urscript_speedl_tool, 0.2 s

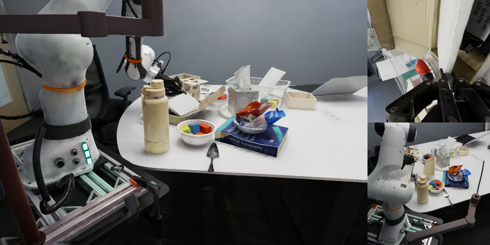R 1 357 1198, 86 52 4, -51 83 24, 8. Camera 442, 0 40 92, 100 0 0

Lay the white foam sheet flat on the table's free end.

speedl(in_tool([0.016, -0.051, -0.062, 0.07, 0.03, -0.17]), a=5)
rq_move(255)
